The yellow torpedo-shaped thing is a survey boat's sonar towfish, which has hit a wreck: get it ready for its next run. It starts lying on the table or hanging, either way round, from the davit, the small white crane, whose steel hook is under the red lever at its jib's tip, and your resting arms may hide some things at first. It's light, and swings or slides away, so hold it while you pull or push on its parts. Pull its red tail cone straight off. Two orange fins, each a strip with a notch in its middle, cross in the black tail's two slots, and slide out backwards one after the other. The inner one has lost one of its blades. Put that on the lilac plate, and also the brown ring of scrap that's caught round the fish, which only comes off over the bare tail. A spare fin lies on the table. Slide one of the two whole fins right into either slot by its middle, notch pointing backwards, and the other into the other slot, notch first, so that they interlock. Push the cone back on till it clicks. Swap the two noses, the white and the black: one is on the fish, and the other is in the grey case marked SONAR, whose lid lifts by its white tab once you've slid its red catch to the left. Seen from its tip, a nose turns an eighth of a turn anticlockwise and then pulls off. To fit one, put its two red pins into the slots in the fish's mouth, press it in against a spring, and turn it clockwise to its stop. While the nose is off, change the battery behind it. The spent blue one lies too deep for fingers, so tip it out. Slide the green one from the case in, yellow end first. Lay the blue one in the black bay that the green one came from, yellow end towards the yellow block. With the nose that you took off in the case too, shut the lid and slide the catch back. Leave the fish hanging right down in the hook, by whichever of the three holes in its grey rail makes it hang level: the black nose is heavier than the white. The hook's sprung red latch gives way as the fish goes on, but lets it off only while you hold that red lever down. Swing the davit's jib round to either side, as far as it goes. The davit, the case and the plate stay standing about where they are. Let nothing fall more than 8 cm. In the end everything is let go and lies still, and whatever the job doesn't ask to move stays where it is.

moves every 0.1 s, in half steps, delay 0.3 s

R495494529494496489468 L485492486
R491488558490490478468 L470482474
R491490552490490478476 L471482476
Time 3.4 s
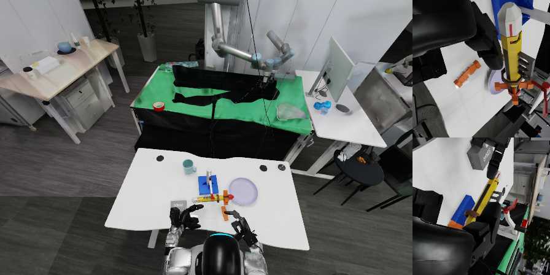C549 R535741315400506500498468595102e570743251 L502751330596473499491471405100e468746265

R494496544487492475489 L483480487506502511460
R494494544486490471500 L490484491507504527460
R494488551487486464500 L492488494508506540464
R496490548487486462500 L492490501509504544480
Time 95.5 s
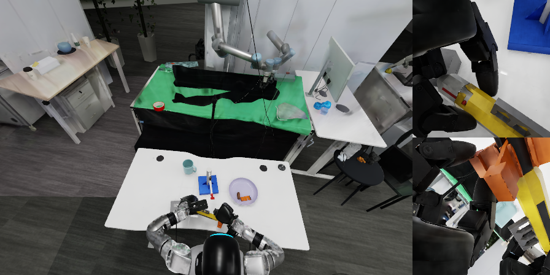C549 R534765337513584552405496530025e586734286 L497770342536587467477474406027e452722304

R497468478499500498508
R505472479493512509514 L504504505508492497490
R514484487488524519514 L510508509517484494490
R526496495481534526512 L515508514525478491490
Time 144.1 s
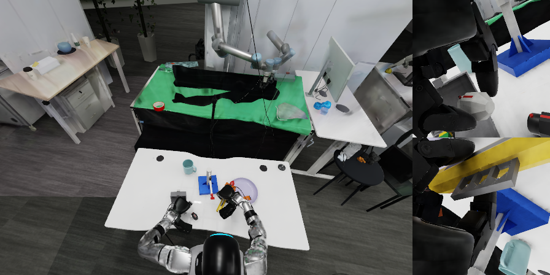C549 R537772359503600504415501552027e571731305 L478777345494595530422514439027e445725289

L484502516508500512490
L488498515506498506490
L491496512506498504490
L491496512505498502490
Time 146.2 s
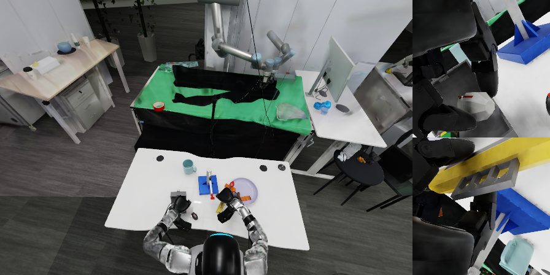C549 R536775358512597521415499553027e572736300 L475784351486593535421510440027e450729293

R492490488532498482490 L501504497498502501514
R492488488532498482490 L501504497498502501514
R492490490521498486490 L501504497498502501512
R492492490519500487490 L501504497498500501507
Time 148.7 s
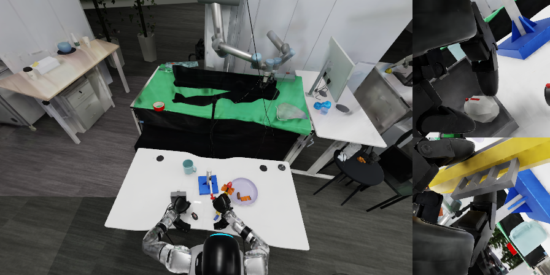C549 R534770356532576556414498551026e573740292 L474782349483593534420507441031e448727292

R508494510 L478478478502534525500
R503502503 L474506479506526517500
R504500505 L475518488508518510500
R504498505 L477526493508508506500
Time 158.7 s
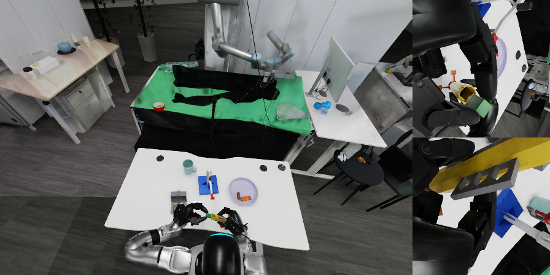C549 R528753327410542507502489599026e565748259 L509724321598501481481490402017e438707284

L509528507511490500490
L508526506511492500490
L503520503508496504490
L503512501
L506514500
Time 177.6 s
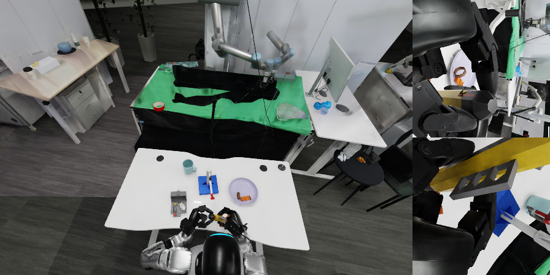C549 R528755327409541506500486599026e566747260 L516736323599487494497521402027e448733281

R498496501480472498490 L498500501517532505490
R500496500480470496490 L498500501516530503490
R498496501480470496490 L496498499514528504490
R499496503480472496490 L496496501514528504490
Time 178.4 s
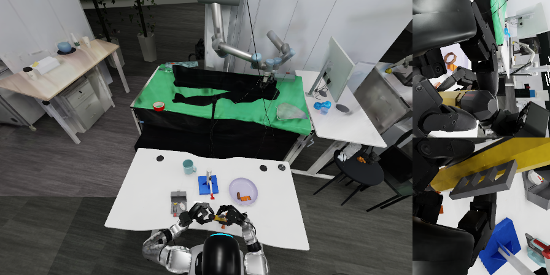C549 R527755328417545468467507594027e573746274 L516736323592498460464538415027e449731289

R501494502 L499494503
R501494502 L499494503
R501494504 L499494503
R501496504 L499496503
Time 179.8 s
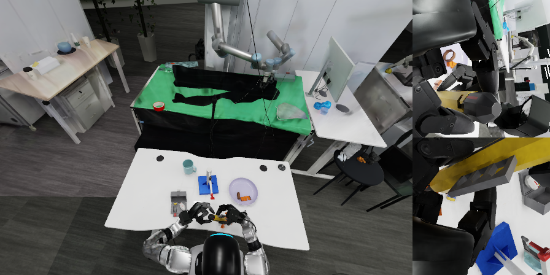C549 R527754327417543465464507593027e573746275 L516736323591498458462538416035e449731289

L487496507501500497506
L476498510502500499505
L467500516500498500505
L464500519
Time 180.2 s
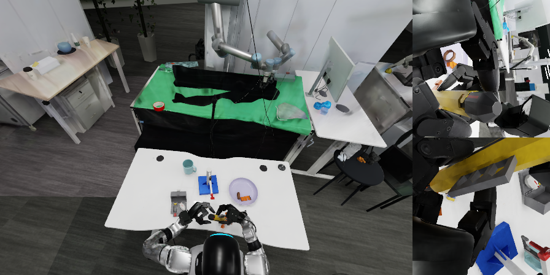C549 R527754328417543465465507593027e573746276 L515736323591498458462539416041e449730289

R521500499506516500490 L475500513499498498486
R542498498512530504490 L486500507500500500486
R556494497518538504490 L491508510512502511491
R558488501523540505490 L488518515522504520495
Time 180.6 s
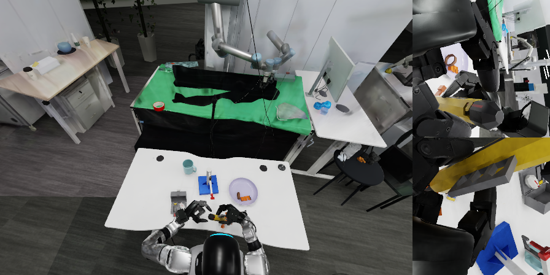C549 R528754328416543468467507594027e573746273 L510736325591498458462539416041e448729289

R556486502525540504490 L485528518533506529500
R557486499523540507490 L486532513536508530500
R536488500517524505490 L488536513536510530500
R515490501510510503490 L489536510535510528500
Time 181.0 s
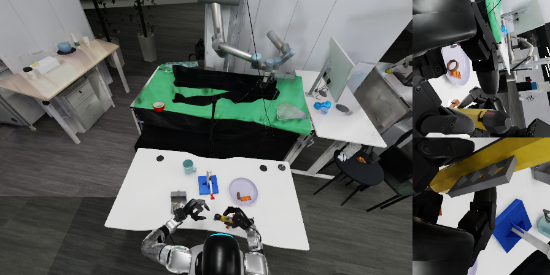C549 R537754327411544490488498599027e573746264 L509737327590506457458543420033e448729290

R500494500 L489538510537508527500
R497498497 L491540510537508527500
R497498497 L493542509539508527500
R497498497 L493542509539510527500
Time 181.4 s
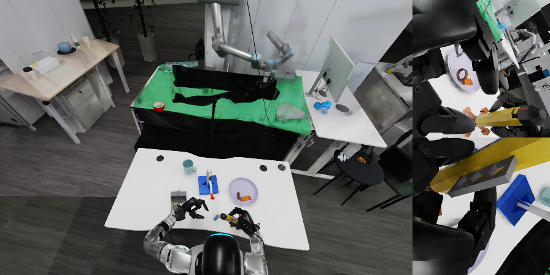C549 R543753327410543507503490599027e571745258 L507743328584530456446550432033e450729294

L494542508539510527500
L495542510539510527500
L498544507536510525500
L498544507536510525500
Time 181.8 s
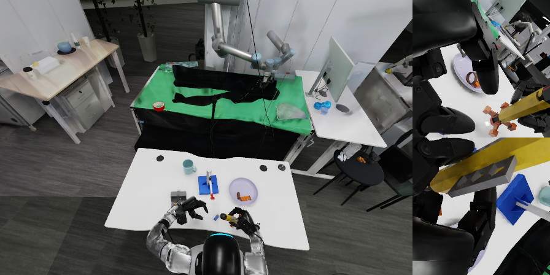C549 R543753327410542507503489599027e571745258 L506750329574555461433555450033e453730296

L503544508536510525500
L503542509538512525500
L507542508538512525500
L507542508536512525500
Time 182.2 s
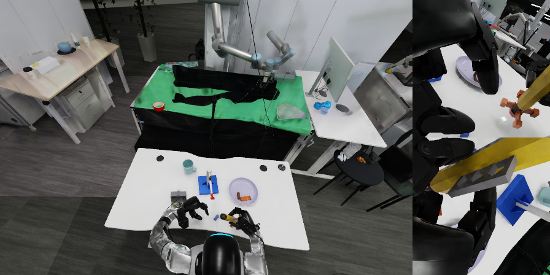C549 R543753327410542507503490599027e571745258 L507758330562572470422553467033e455731299

L511542507536512525500
L515540507538512525500
L520540508538514525500
L522538509538514525500
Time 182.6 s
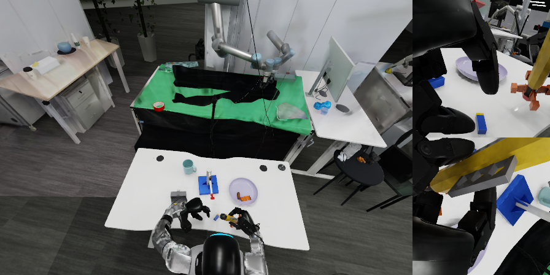C549 R543753327409542507502490599027e571745258 L508765330549586483413547485033e458732300

L524538509536514525500
L526536508536514525500
L530536508536516525500
L533534510536516525500e529516503
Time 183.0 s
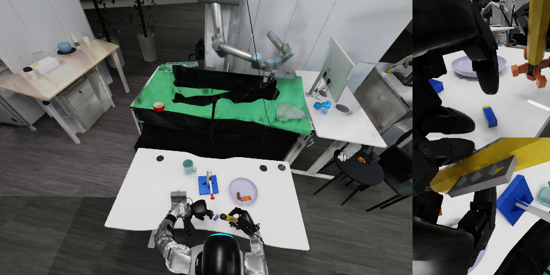C549 R543753327409542507502490599027e571745258 L511771331537593497407537500032e459733301

L535532509534514524500e529516503
L529526509529512524500
L522522509524508519500
L522516503518508515500
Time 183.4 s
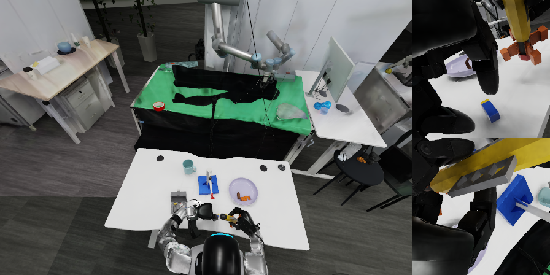C549 R543753327409542507502490599027e571745258 L517778332522596515404520517032e463735301

L520512504517508511500
L518510504515508512500
L518510502512506511500
L518510502512506511500
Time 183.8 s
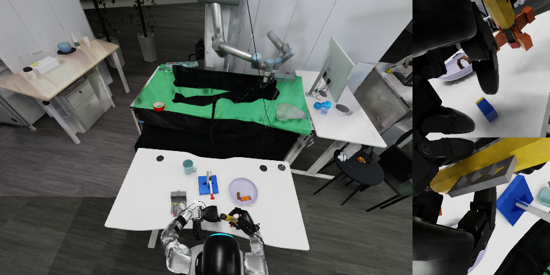C549 R543753327409542507502490599027e571745258 L520781333514596526403508523032e467737302

L518508502512506509500
L513504502508504506500
L508502499
L506500500
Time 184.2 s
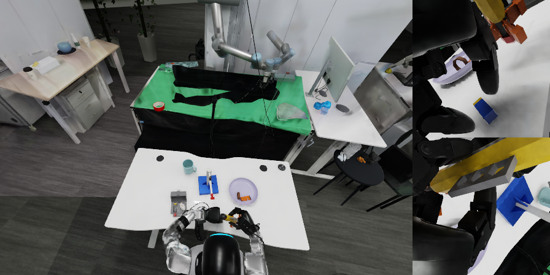C549 R543753327409542507502490599027e571745258 L522783334509594532403501526032e468737302

L506500498
L504500499
L504500499
L504500499
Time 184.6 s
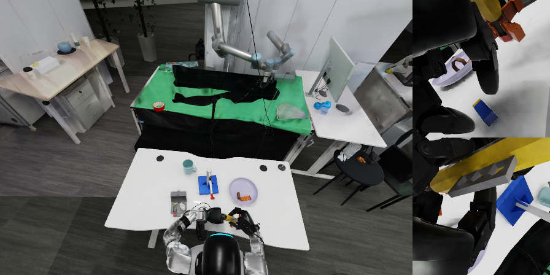C549 R543753327409542507502490599027e571745258 L523783334508594534404499527032e469738303

hold
hold
L507508508502514499500
L512516515503526497500
L508520512502524499500
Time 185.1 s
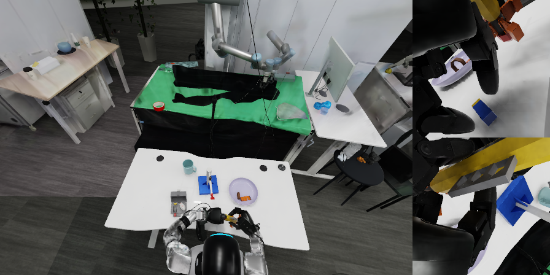C549 R543753327409542507502490599027e571745258 L523783334508594534404498527032e470737303

L498528505499512503500
L499524503
L498522507498502501500
L499520509
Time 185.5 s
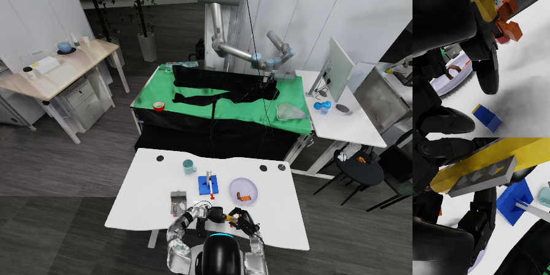C549 R543753327409542507502490599027e571745258 L525785336514593535408499538032e474735307

L496516508
L498516505
L499516504
L498514505
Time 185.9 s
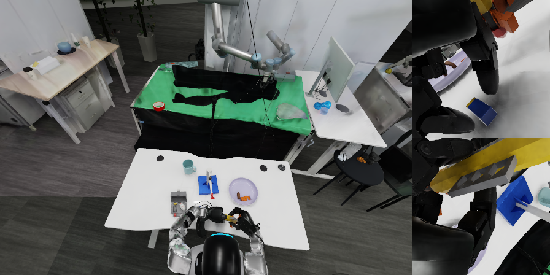C549 R543753327409542507502490599026e571745258 L526788337515593534408500540032e477735308

L497508503501502502469
L494508502501500504469
L494506500499500504480
L494506500499500503489
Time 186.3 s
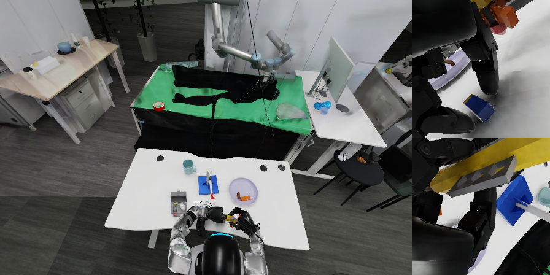C549 R543753327409542507502490599026e571745258 L526790338516593533408501540027e479735309

L494506500499500503489
L494506500499500503489
L494504500
L494504500
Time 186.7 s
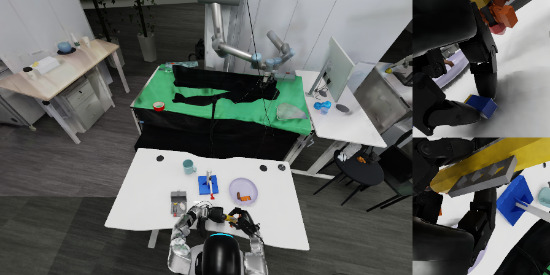C549 R543753327409542507502490599026e571745258 L527790338516593534409501540015e480735309

L496504499
L496504499
L496504499
L497504499
L497502499
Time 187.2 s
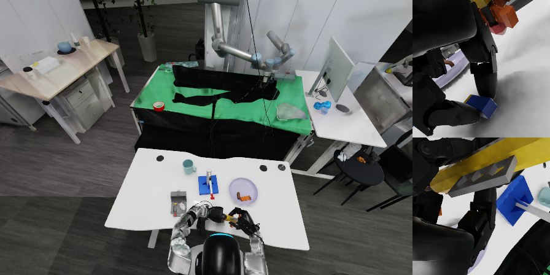C549 R543753327409542507502490599026e571745258 L527790338516593533409501541015e480734309

hold
L497502499
L497502499
L496502499
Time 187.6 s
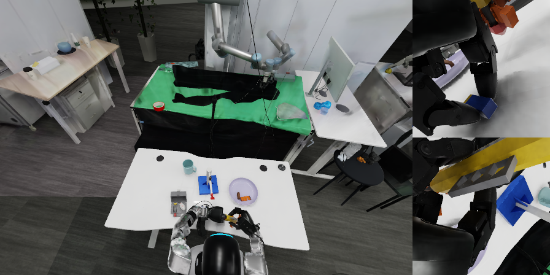C549 R543753327409542507502490599026e571745258 L527790338516593533409501541015e480734309

L496502499
L497502499
R499500503501500485490 L497482499
R498500507500498468490 L497462499
R498504511499498456490 L479444501504488501490
R499506515497498455490 L473428503509478495490
R499508509498500469490 L494434506511484490490
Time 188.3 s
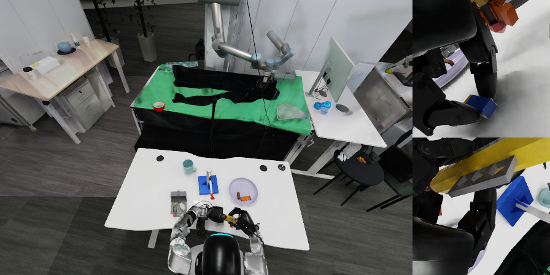C549 R542753327411545506501490599026e571745258 L525790338512593534408497540015e478734309

R501508510497502473490 L489440510512488487490
R501510510498502475490 L469452513511488490490
R503510516498502471490 L445452513509484490490
R504508511498502477490 L473456514509490488490
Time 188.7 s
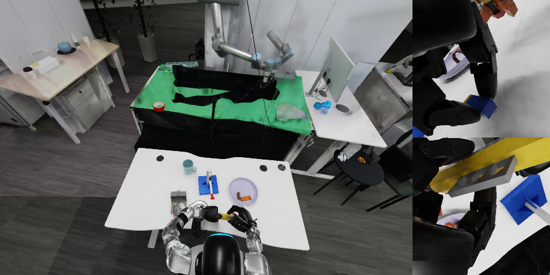C549 R541753329423564503497491600026e575745264 L516783338503592538405490530015e466734304

R504510511497502478490 L471460514509492488490
R503512514497502473490 L458466514509490488490
R504516518498502469490 L438464515509486490490
R507516514496504476490 L467466516509492488490
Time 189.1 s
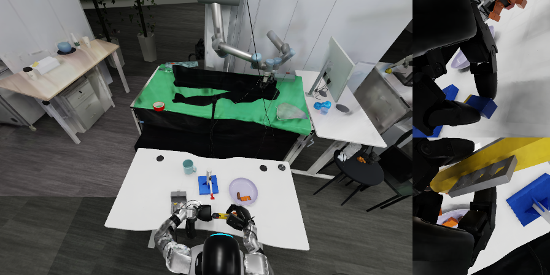C549 R540754330431573502495493600026e576745269 L506780338498591541403487523015e458733300

R507518514496506476490 L468468518511492488490
R507520519497506473490 L457472517511490488490
R506522523498506469490 L434472519512486492490
R508518516498506477490 L462472520511492490490
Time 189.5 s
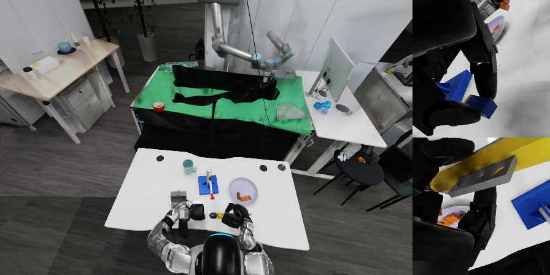C549 R538756332442581499492496600026e576744275 L495778339494590543402485516015e452730296

R508520516498508477490 L461474522512492492490
R505522520497508473490 L448480522512490492490
R502524525498508469490 L426482524513486495490
R507518519500506477490 L453482523511490494490
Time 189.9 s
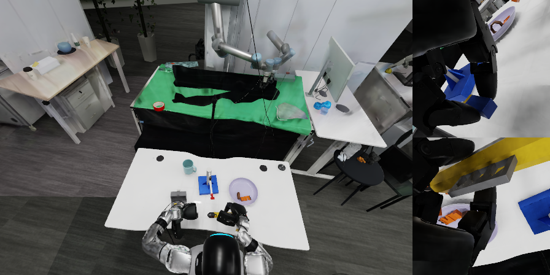C549 R538760334454589497492500600026e575744281 L484777340491589545401486509015e448726293

R506524517500508475490 L452486525513488495490
R501530521500510470490 L443492526514486497490
R500530525500510468490 L435492527515484499490
R497542522499512462490 L447500529516482499490
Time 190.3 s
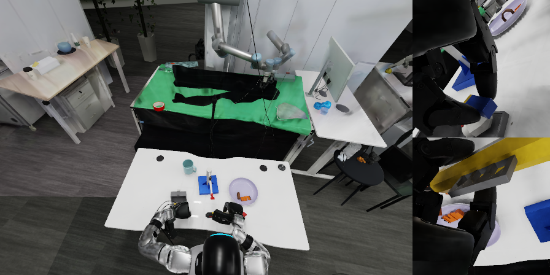C549 R536764336465593494493503600026e573743286 L474777341487588546401485502015e445724291

R496548520499514460490e439508519 L458508532516480499490
R498536518501512468490e448510508 L474504528515484499490
R503530516503510471490 L488504525511492496490
R505528515503510473490 L497504522509498495490
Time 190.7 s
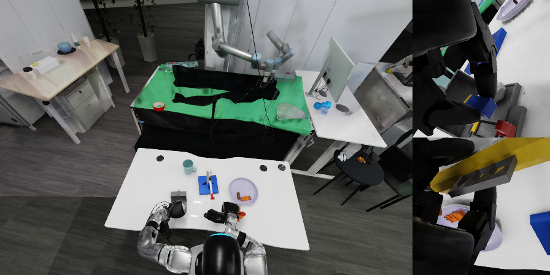C549 R533771338481598492497508600026e567744290 L464779343480586548402482492015e445724290

R498528513504510475490 L501506521509500495490
R503516516506508481490 L501500516507502495490
R507510514508506487490 L504500518507502495490
R507508514508504493490e483506489 L505502520507502495490
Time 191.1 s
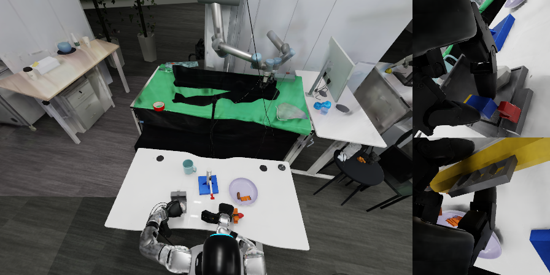C549 R531779338495599489502511599026e559745291 L460782345477584549403482485015e446726291

R505510513507502495490e485506486 L506504517506502494490
R508510512507502495490 L504502518505502496490
R510504516509502495490 L505500513505502496490
R506504511505500496490 L505496513505502496490
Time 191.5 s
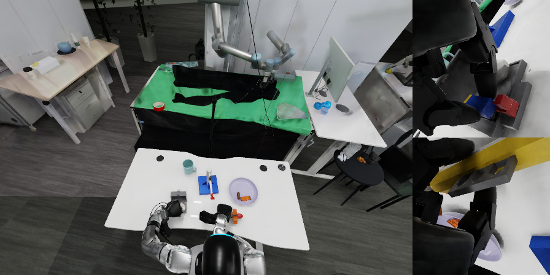C549 R530783338499599489505511599026e554746290 L460785347477584550403482485015e448727293

R503508508 L507492513506502494490
R503504508503500497529 L508490512506502494490
R502500506503502497529 L510488511506502494490e498490507
R504498505503502497523 L510488511507502495490e496490508
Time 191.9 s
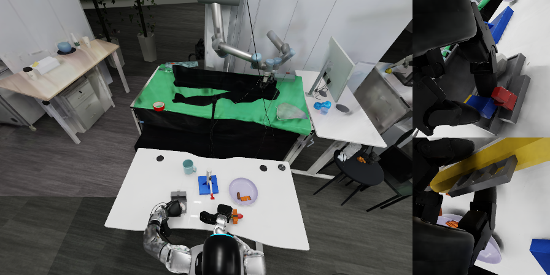C549 R531784339500600491505509599026e553746289 L459786347476584549403481485015e449728294

R504496505503502497516 L510488509506502494490
R505496507503502497511 L509492507504500494490
R504496505503502497508 L504492505
R504496505503500497507 L502494506
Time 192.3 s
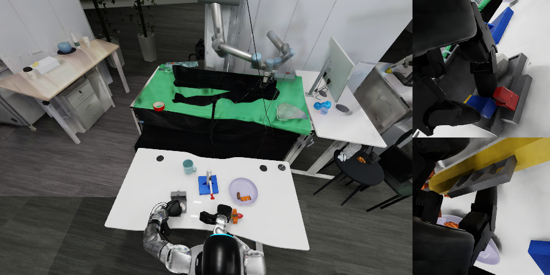C549 R531785340500600491505509599041e553746288 L460786348478583551403482486015e449727295

R502496506503500497506 L501496504
R501496504504500499506 L497498503
R501498502502500499505
R501498502502500499505
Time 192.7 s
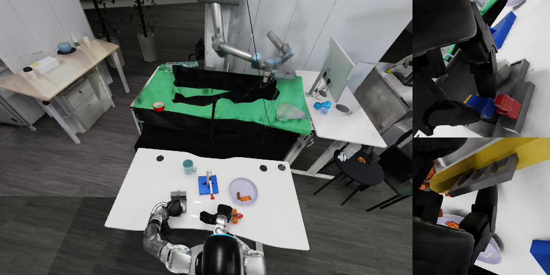C549 R532785340501600491506508599044e553746288 L461785348479583552402484486015e449727295

R500500500500500500505
R500500500500500500505
R500500500500500500505
R500500500500500500505 L501502502504504501490
